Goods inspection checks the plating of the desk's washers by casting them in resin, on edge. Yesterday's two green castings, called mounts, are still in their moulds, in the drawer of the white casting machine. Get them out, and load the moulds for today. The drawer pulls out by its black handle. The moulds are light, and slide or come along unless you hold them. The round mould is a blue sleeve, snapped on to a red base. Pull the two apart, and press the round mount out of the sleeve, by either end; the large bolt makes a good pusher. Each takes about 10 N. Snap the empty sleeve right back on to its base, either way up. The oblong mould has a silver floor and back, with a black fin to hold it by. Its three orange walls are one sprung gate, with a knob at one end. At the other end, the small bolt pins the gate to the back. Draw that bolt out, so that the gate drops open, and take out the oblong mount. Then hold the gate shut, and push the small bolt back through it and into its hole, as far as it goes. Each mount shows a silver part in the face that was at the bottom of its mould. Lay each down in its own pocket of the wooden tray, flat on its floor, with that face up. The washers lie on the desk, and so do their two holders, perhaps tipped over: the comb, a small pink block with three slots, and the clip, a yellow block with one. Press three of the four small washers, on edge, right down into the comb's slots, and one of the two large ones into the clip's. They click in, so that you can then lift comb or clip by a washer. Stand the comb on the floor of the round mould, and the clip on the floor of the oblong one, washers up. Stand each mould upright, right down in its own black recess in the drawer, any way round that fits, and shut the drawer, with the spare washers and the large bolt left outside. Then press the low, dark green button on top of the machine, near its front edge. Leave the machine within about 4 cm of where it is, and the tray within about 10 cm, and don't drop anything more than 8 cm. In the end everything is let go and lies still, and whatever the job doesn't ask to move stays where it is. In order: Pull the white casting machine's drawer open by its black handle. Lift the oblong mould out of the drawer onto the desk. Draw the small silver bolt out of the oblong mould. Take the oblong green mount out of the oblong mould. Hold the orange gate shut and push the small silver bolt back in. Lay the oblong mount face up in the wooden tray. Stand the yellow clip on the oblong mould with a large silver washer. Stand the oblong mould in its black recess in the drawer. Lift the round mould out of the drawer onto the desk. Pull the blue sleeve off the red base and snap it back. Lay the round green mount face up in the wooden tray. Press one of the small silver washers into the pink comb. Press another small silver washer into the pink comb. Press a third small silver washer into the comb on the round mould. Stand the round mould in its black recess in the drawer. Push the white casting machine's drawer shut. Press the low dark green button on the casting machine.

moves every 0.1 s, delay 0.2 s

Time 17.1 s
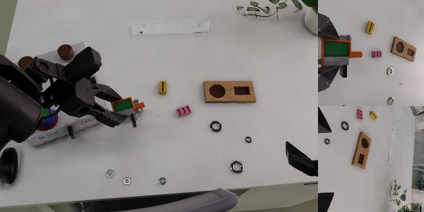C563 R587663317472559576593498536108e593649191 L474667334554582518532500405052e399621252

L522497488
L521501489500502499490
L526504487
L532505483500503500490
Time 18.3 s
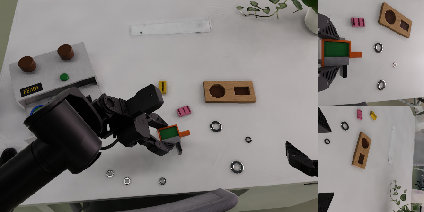C563 R587663317472559576593498536108e593649191 L505680319555582515526500403052e412633255

L502514500
L501513498
L501507499
L501502501
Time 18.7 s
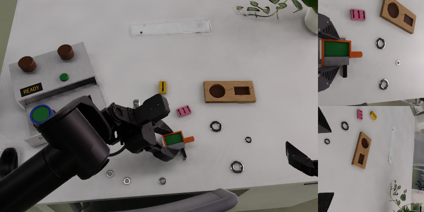C563 R587663317472559576593498536108e593649191 L508686318555582514526500403052e414636253

hold
L499501500500501500518
L499501499500501500518
L499501499500500500516e501503497
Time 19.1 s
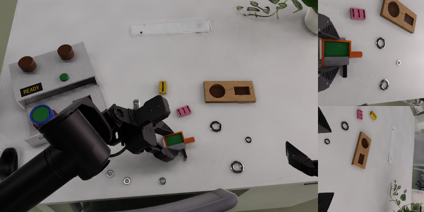C563 R587663317472559576593498536108e593649191 L509687318556582514525500403052e414637253

L499500500500500500507
hold
hold
hold
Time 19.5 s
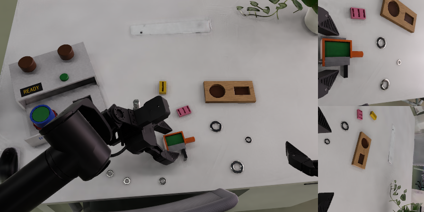C563 R587663317472559576593498536108e593649191 L508688318556582514525500403068e414637252

hold
L495493499
L491487498
L489484498
L489484498
L493491499
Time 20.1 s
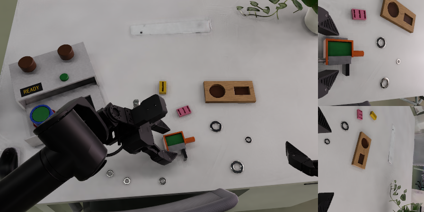C563 R587663317472559576593498536108e593649191 L506684317556582514525500403069e413636252

L497497501
hold
hold
R498499501e502500501
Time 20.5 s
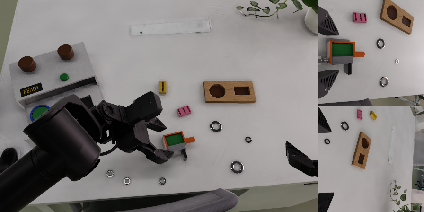C563 R587663317472559576593498536108e593649191 L504681317556582514525500403069e411635252

R493498505501498500500e507499503
R485495510502495499500e514497506
R479494513503493499500e521495509
R473492515503491499500e527493512
R469494514502491499500e531490516
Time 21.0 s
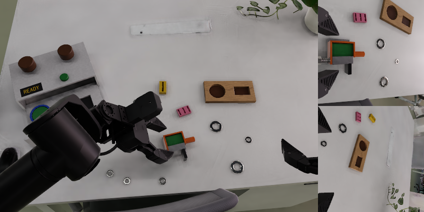C563 R583661319469558576592496540108e597648193 L504681317556582514525500403069e411635252

R465494513502490499500e534488518
R464496509501490499500e536484520
R465499505499491499500e536481522
R467503500498491499500e535478523
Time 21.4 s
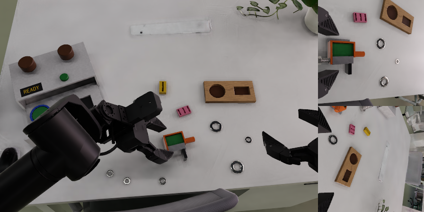C563 R569659324460555573586495551108e609644199 L504681317556582514525500403069e411635252

R471506497497493499500e534476523
R476510493494495498500e531474523
R482512490493495497500e528474524
R489512490494497497500e525473521
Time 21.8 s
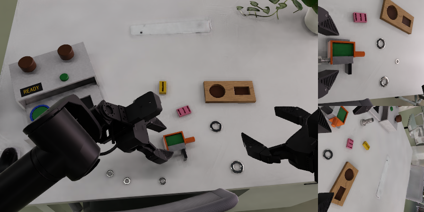C563 R556660323453558566580496560108e623635208 L504681317556582514525500403069e411635252

R494513489493499497500e521474518
R497514488493499496500e517477517
R500511492495500496500e513481514
R502509494496500497500e509485510
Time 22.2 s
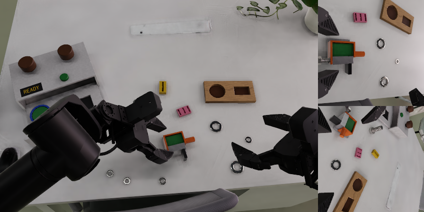C563 R552665319453566559578499563108e632625217 L504681317556582514525500403069e411635252

R502505496497500498500e505491506
R501502499e502496503
hold
hold
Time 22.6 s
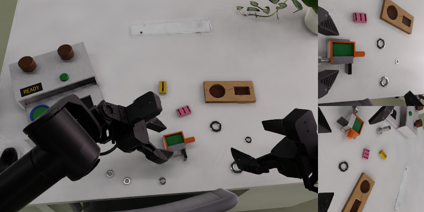C563 R552668316456571555578500563108e635620221 L504681317556582514525500403069e411635252

hold
hold
R486502497494505498479 L487497494502499493479
R474505494489509496479 L474494489503499486479
R475498499494504497482 L477499492502499492484
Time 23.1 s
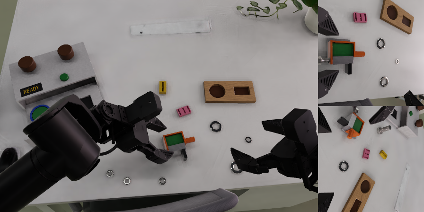C563 R552669316458573555580500561107e635620223 L504681316558580515524500403066e410635250

R486495503499500499491 L492501498501499498494
R483500499495504497477 L489495494502500492487
R472504495490508495478 L474493490504500486488
R472501497492504498483 L474499492502499490491
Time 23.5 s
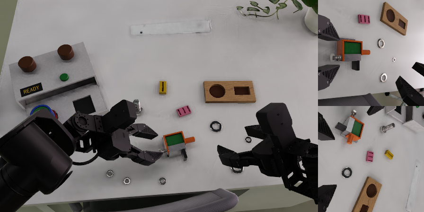C563 R545670314467580550584501554085e629626237 L497679313567573517525500403047e402635239

R471502497492505498472 L488503497500499497500
R468504495489509495477
R472503494492504497483e479499532
R475502497493504498482e487487532
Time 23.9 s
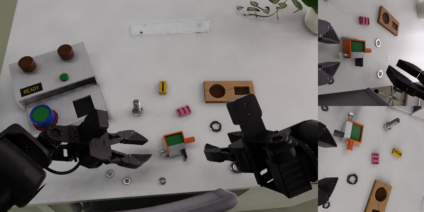C563 R536672312478588542590502543056e618631251 L490678311574564519525500403037e396633229

R480503497492507495487
R476502495492505496491
R487500499497502497500
R490500500498502497500
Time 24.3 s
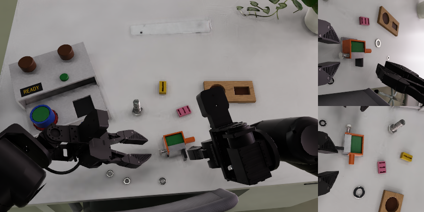C563 R526673309485594532594503534036e610628265 L490678311574564519525500403037e396633229

R488502498496503498500e492480521
R488500499496502498500
R491500500497502498500
R491500499
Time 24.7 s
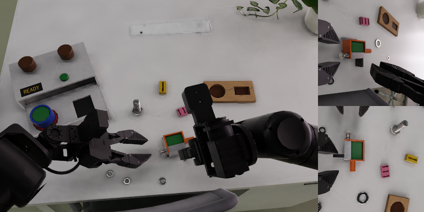C563 R521674308490596527596502530034e607621274 L490678311574564519525500403037e396633229

R492500499498501499500
R493501498498502499500e493485513
R493500499498502499500e493484513
R494500499498501498500
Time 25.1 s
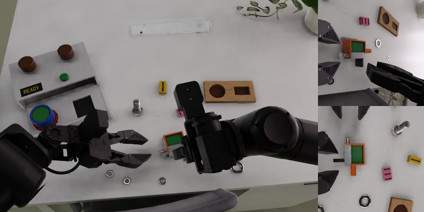C563 R518674308493597523596501527034e603618278 L490678311574564519525500403037e396633229

R495500500
R497500500e499496503
Re501495502
hold
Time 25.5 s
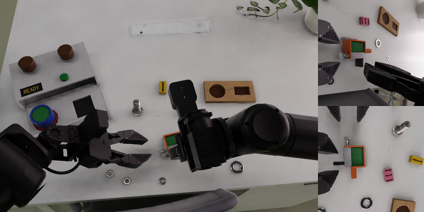C563 R516674307495598521597500525034e601614281 L490678311574564519525500403037e396633229

hold
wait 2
R502509499 L509506499
R503517499 L515511499
R504520499 L518512498
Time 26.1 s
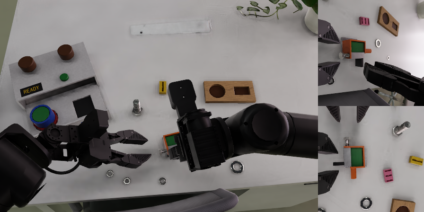C563 R516675308495597522597500525034e601613281 L490678311574565519525500403037e396634229

R504517499e504490502 L513509500
R503511499e504485505 L509506500
R503506502 L507505501
R500507501 L507505502
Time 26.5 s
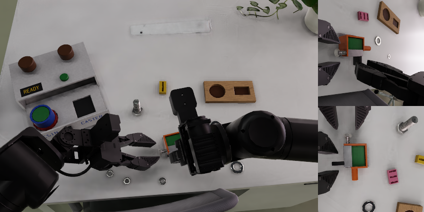C563 R517681307494598521597500525034e602613281 L496683310574565519525500403037e399637230

R500507502 L507504502
R499507501e499491505 L506504502
R498507500e499488506 L506504502
R500505502 L506503502
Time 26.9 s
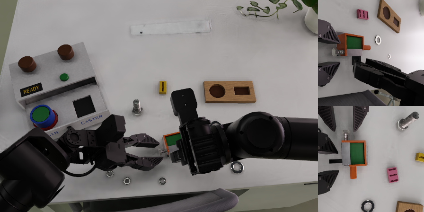C563 R517684308495598521597500525034e602611282 L498685311574565519525500403037e401638231

R500504501 L505502501
R499504501 L504502501
R499502501501500500466 L503501501500500500464
R499501500500500500466e499494503 L502500501500501500464
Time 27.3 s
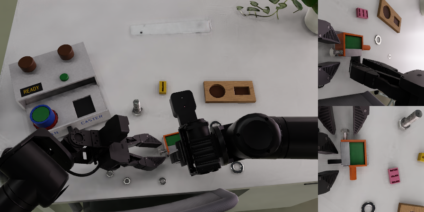C563 R517686308495598521597500525034e602608283 L500686311574565519525500403037e402639232

R499501498500500500476e500494503 L501499501500500500474
R500500500500500500491 L501500501500500499483
R499500500500500500491 L501500500500500499483
R499499500500500500491 L501499500500500500483
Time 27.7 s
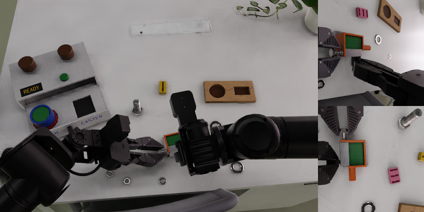C563 R517687309495598522597500524009e602607284 L500686311574565518524500403018e402639232

hold
hold
hold
hold
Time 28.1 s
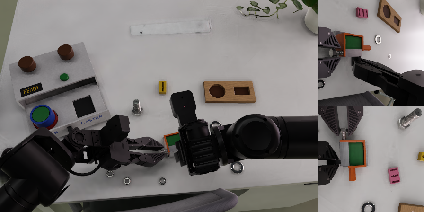C563 R517687309495598521597500524009e602607284 L500686311574564518524500403018e402639232

hold
hold
L495500499
L490500498
L485500497
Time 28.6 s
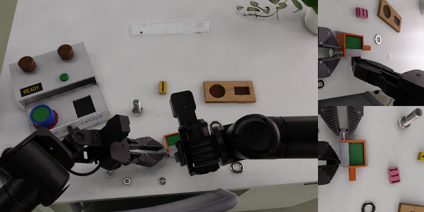C563 R517687308495598521597500524009e602607284 L500686311574565518524500403018e402639232

L484500497
L485500497
L485500497
L485501497
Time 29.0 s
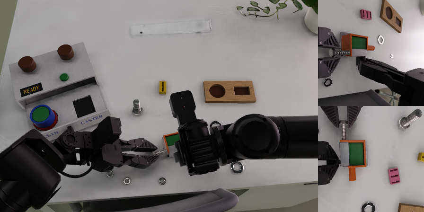C563 R517686308495598521597500524009e602607284 L495686310574564518524500403018e399637229

L485501497
L490501497
L491502497
L491500497
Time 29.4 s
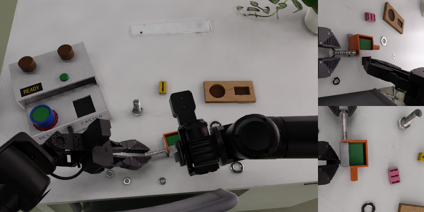C563 R517686308495598521597500524009e602607284 L490686309574564519524500403018e396635227

L490501498
L492501498
L492501498
L492500498
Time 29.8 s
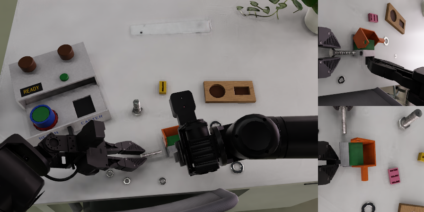C563 R517686308495598521597500524009e602607284 L487686308574564519524500403018e395633225

L492501498
L494501498
L497501499
hold
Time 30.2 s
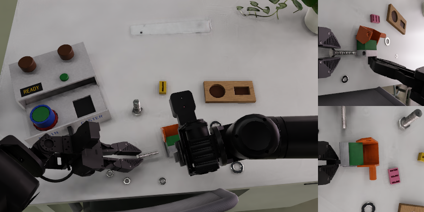C563 R517686308495598521597500524009e602607284 L484686308574564519524500403018e393632224

hold
hold
hold
hold
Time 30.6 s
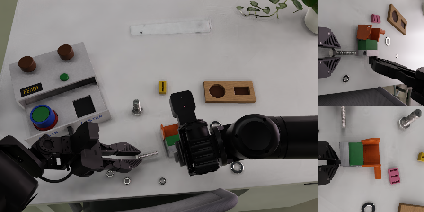C563 R517686308495598521597500524009e602607284 L484686307574564519524500403018e393632224

hold
hold
R500500500500500500522
R500500500500500500522
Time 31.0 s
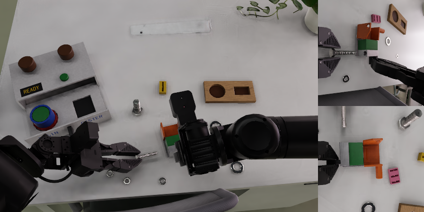C563 R517686308495598521597500524009e602607284 L484686307574564518524500403018e393632224

R500501499500500500519
R500501499500500500508
hold
hold
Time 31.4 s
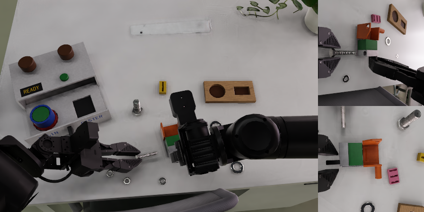C563 R517686309495597522597500524029e602607284 L484686307574564518524500403018e393632224

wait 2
R501494498
R501487496
R500482497
R500482498
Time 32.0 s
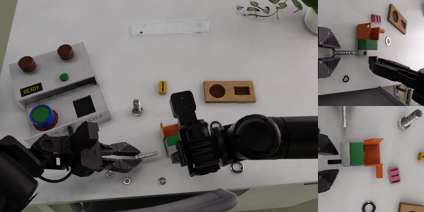C563 R517685308495598521597500524030e602606284 L484686307574564518524500403018e393632224

R496490507498500500519e495482508
R491497515496500500519e486481513
R490500523497500498532
R489501521497500498524
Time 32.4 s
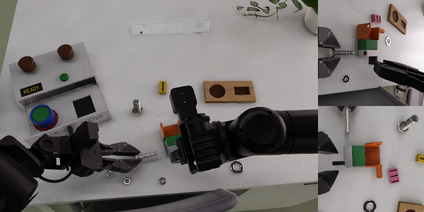C563 R516680308495598519597501524039e601603285 L484686307574564518524500403018e393632224

R488506520496500499518
R489510521496500500509
R493515514e484496507
R497518506e490499504
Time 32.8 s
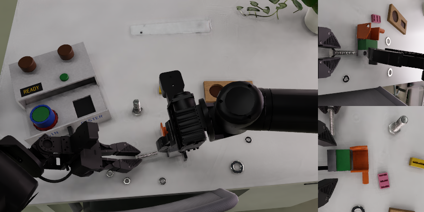C563 R512682316497599513597500524067e594600289 L484686307574564518524500403018e393632224

R500513502
R500507502
R499503500499500500481
R499501499499500500481
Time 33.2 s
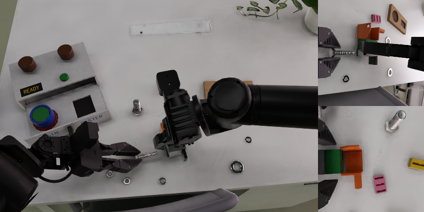C563 R511688319497599512597500524069e590599291 L484686307574564518524500403018e393632224

R499500499500500500485
R499500499500500500494
hold
hold
